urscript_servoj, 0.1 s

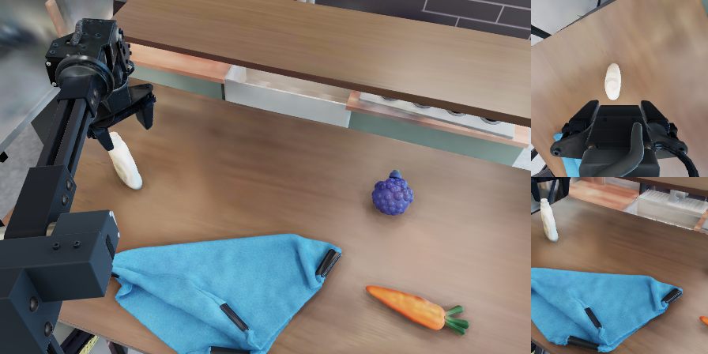R joints 25 14 -12 9 78 -40, 338 189 124, 8 13 -99, 89 -45 1, 52. Camera 14 -137 556, 57 22 -79, 36 -93 0
servoj([0.4435, 0.2476, -0.2008, 0.1595, 1.3544, -0.6924])
rq_move(4)

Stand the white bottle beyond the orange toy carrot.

servoj([0.4686, 0.2705, -0.2358, 0.1519, 1.3703, -0.6625])
rq_move(1)
